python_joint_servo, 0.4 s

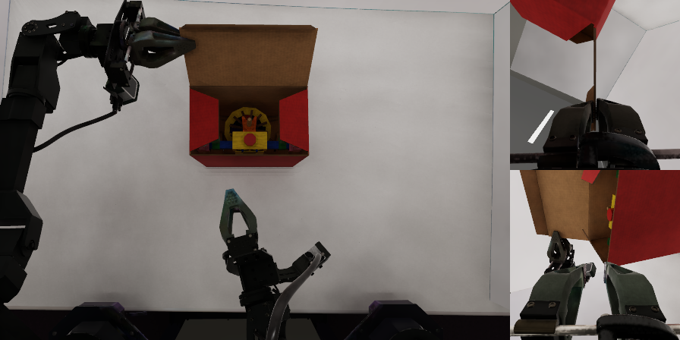R joints 70 -5 39 88 -52 30, 286 21 289, 91 24 -33, -33 -4 -94, 19. L joints 2 40 -21 -89 91 -100, 523 86 312, -1 -100 0, 89 -1 -46, 3. Camera 298 -4 854, 7 -1 -100, -1 -100 1
right.servo_j([1.215, -0.083, 0.683, 1.530, -0.909, 0.530])
right.gripper.move(0.019)
left.servo_j([0.028, 0.701, -0.372, -1.555, 1.588, -1.748])
left.gripper.move(0.003)

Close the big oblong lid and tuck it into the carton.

right.servo_j([1.218, -0.061, 0.687, 1.519, -0.913, 0.515])
right.gripper.move(0.020)
left.servo_j([0.030, 0.595, -0.195, -1.549, 1.584, -1.366])
left.gripper.move(0.000)
